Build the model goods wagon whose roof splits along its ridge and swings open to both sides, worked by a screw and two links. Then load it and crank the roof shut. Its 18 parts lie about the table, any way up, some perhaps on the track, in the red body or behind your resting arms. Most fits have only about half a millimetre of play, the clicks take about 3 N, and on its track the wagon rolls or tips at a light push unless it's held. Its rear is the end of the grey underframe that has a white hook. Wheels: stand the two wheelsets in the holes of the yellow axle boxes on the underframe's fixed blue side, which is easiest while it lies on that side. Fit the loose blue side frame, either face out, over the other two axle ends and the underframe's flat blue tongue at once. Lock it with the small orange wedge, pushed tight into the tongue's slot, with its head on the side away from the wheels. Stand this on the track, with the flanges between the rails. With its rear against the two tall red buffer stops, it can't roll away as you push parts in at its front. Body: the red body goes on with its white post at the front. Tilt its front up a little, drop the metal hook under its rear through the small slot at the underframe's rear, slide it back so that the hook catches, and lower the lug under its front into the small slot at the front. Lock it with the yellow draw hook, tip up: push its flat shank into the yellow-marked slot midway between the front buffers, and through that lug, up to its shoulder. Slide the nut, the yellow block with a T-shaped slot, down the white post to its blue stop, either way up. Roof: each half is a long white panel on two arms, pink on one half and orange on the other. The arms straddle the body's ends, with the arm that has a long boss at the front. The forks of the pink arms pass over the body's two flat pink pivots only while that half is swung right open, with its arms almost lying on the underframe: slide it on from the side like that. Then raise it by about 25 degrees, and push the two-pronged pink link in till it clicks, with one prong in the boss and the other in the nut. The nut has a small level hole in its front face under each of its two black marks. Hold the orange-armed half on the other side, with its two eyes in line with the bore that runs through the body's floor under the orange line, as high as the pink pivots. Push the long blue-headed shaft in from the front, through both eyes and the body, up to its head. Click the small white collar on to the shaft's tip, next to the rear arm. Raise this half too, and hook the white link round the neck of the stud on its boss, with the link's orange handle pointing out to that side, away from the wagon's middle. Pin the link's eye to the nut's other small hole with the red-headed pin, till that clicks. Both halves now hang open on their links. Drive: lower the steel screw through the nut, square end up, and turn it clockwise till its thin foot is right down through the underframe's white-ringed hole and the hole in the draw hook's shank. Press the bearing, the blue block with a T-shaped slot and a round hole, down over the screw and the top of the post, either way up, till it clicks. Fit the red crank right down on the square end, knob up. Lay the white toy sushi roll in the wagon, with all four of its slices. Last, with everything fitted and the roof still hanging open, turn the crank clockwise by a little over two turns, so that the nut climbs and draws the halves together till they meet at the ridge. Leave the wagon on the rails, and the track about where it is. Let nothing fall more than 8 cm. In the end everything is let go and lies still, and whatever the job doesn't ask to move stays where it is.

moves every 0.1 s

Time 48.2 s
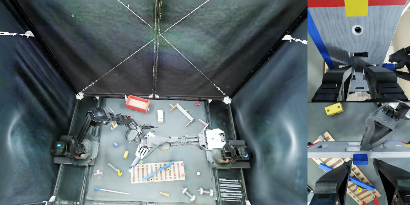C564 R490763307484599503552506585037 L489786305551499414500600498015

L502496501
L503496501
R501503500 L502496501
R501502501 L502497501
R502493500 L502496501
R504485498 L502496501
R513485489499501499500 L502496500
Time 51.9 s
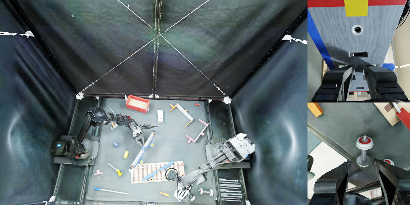C564 R552786250514596478567507574037 L490785305552497414500600497015

R514513496501501495500
R514514496501501495500
R514514498502501495500
R512513499502501495500
R510513501502501496500
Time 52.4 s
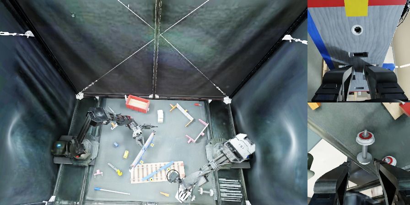C564 R554787247515596476568507573037 L490785305552497414500600497015

R509512502502500496500
R508512503502501496500
R509512503502500496500
R508511503502500496500
R508512503502500496500
R508511503502500496500
R508511502502500496500
R508511502502500496500
R508512503502500496500
R508511502502500496500
R508512502502500496500
R508512503502500496500
R508511502502500496500
R512520501502500495500
R517528499503500494500
R518532498503500495500
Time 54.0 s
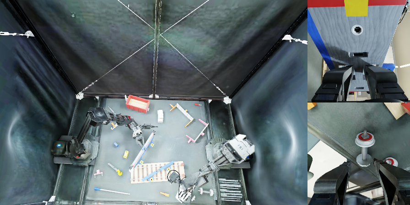C564 R556790247516596477568507573037 L490785305552497414500600497015

R517532498502499495500
R514524500502499496500
R513522502502500496500
R513523502502500496500
R512521502502500496500
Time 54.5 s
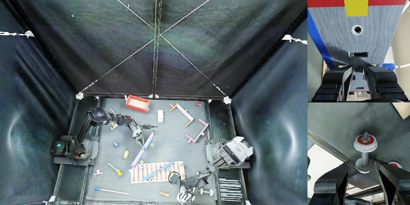C564 R558796245516596476568507573037 L490785305552497414500600497015

R512519502503499496500
R512519502503499496500
R512518503503500495500
R511518504502500496500
R511518503502500496500
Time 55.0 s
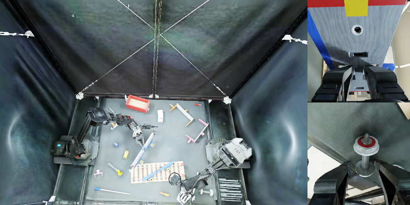C564 R558799244516596476568506573037 L490785305552497414500600497015

R511517504502500496500
R510513504502500496500
R508510504502500496500
R506508504502500497500
R507509504502500497500
R507509504502500497500
R507509503502500497500
R507509504502500497500
R506509504502500497500
R507509504502500497500
R506509504502500497500
R507509504502500497500
R507509504502500496500
R507509504502500497500
R506509503502500497500
R506509503502500497500
R507510503502500497500
R506509503502500497500
R506509503502500497500
R507509503502500496500
R506509503502500497500
R507509503502500497500
R506509503502500497500
R509511504502500496500
R511513504502500496500
R512515505502500496500
R513516505502500496500
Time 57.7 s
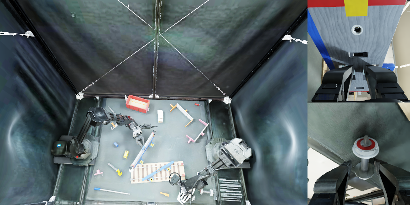C564 R559800244516596476568507573037 L490785305552497414500600497015

R514516506503500496500
R513515505503499496500
R511513505502499496500
R509510505502500496500
R506508505502501497500
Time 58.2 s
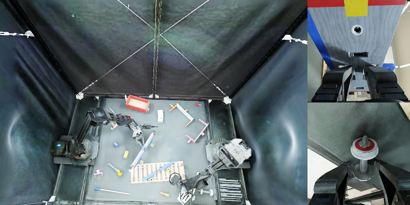C564 R560801244516596476568507573037 L490785305552497414500600497015

R506508505502501497500
R506508505502501497500
R507509504502501497500
R507509504502500497500
R508509505502500496500
R507509505502501496500
R506508505502501497500
R507508504502501497500
R507509504502500497500
R507509505502500497500
R507509505502501496500
R507509505502501497500
R507508504502501497500
R506508504502500497500
R507509505502500497500
R507509505502500497500
R507509505502501496500
R507509505502501496500
R508511506502501496500
R509513508502501496500
R510514508503501496500
R510513508503501496500
R509512508502501496500
R508510506502500496500
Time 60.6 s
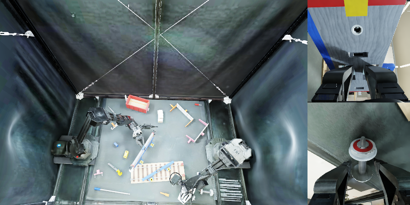C564 R560802245516596476568506573037 L490785305552497414500600497015

R506508505502500497500
R507508504502500497500
R507509505502500497500
R506508504502500497500
R506508504502501497500
R506508504502501497500
R506508504502501497500
R506508504502500497500
R506508504502500497500
R506508505502501497500
R506508504501501497500
R506508504501501497500
R507509504502500497500
R507508504502500497500
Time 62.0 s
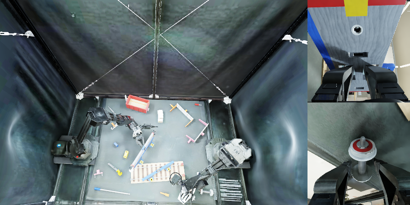C564 R560802245516596477568506573037 L490785305552497414500600497015

R506508505502500497500
R506508505502500497500
R506508504502501497500
R506508504502501497462
R506508504502500497462
R506508504502500497476
R506508504502500497489
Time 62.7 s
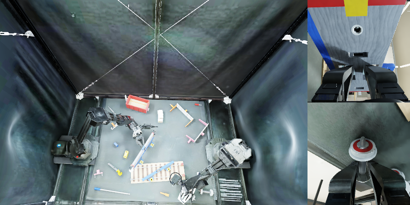C564 R560802245517596477568506573012 L490785305552497414500600497015

R506508504502500497489
R506508504502501497489
R506509504502500497490
R505508504502500497490
R505508504502501497490
R505508504502501497490
R505508504502500497490
R505508503501500497490
R505508503501500497490
R506509504502501497490
R506508504502501497490
R506508504502500497490
R506508504502500497490
R506508504502501497490
R505508504502501497490
R506496504502501497490
R505484504501501497490
R504469502
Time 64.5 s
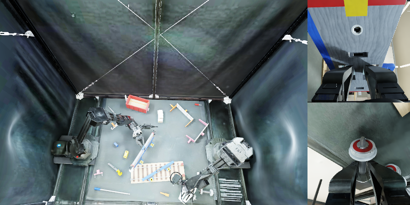C564 R561799245517596477567505574012 L490785305552497414500600497015

R502462502
R502453503
R501446503
R494447513507502502490
R485453522512504505490
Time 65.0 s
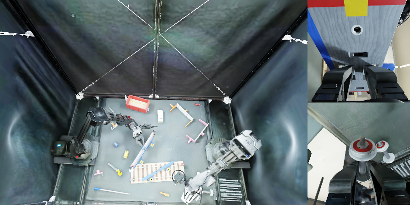C564 R560773247515597480568505573012 L490785305552497414500600497015

R479472530517506507490
R475488534519506508490
R482500526514504505490
R481504526514505505490
R478506530516506507490
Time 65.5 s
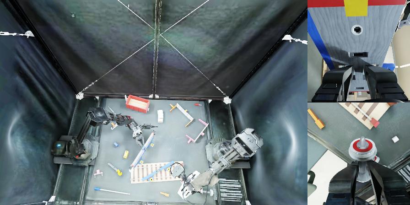C564 R552765257501600500574499568012 L490785305552497414500600497015

R482507524513505505490
R482509526514505505490
R478508531517506506490
R482509525514504504490
R481508526514505505490
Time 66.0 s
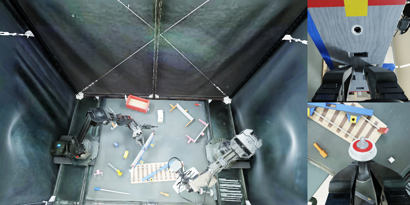C564 R546764266491598518578496562012 L490785305552497414500600497015

R478508530517506506490
R483508525514505504490
R481508527514505505490
R477507531517506507490
R482508525514504505490
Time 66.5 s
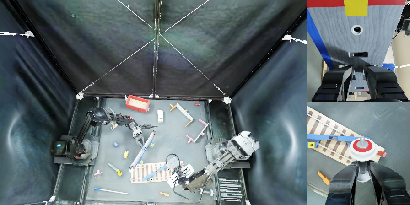C564 R537764275480590539584495555012 L490785305552497414500600497015

R482507527515505505490
R479507531517506506490
R483507526514505504490
R481507527515505505490
R478506531517505507490
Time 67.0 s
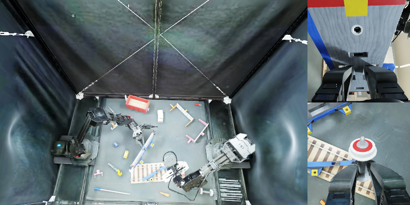C564 R531763283475580554587494549012 L490785305552497414500600497015

R483506526514505505490
R482505528515505505490
R479505531517506507490
R484506524514504505490
R483506528515505505490
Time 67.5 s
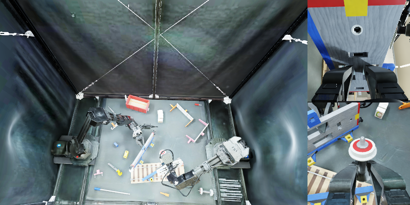C564 R523764293470563572591497540012 L490785305552497414500600497015

R479505531517506507490
R484506526514505504490
R487506523512504503490
R488506520511504503490
R486506521512504504490
